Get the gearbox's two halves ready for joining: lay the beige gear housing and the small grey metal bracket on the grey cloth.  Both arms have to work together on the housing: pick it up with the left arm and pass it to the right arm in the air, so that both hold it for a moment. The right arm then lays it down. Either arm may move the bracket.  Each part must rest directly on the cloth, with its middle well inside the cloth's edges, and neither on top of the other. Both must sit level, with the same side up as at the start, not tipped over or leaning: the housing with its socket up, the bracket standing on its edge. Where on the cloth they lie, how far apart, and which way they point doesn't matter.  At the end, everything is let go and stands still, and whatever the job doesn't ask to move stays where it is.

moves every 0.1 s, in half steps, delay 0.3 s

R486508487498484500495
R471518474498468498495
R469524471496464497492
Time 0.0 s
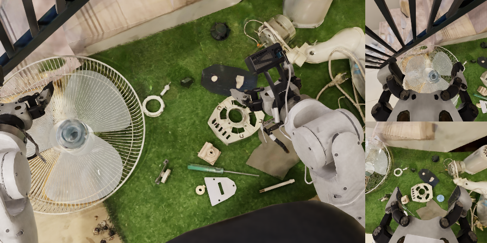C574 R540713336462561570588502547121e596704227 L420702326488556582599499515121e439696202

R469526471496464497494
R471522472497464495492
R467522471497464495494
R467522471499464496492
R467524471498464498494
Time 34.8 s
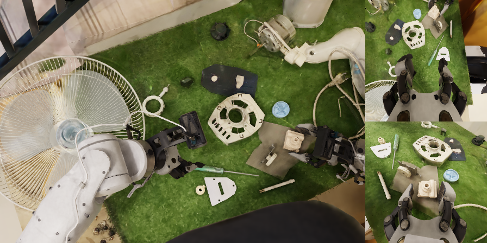C574 R571761311413541528528493596064e629658270 L510730296569569524532501405060e424684216

R515452495
R539432489500502500508
R552424486500502500508
R551438488500502500514
R540454492502502500510
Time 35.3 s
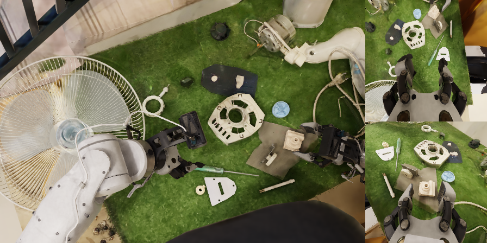C574 R575753309413541528527493596067e634653266 L510730296569569524532501405060e424684216

R522476494502500500506
R508492500
hold
hold
hold
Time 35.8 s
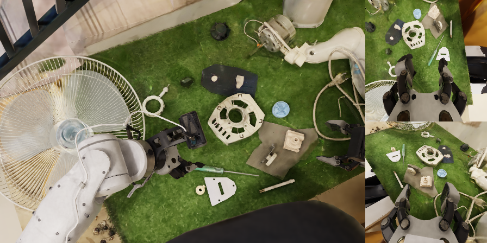C574 R583743307413541529528493596080e641644257 L510730296569569524532501405060e424684216

hold
hold
hold
hold
hold
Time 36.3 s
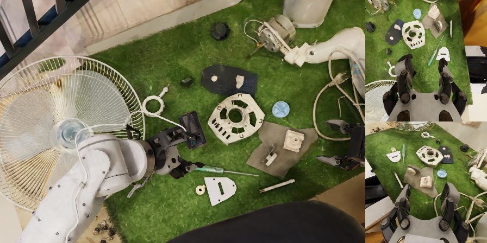C574 R583743307413540529528493596080e641644257 L510730296569569524532501405060e424684216

hold
hold
hold
hold
hold
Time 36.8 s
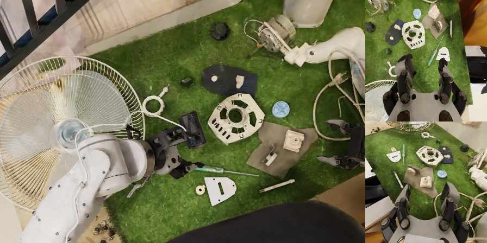C574 R583743307413540529528493596080e641644257 L510730296569569524532501405060e424684216

done
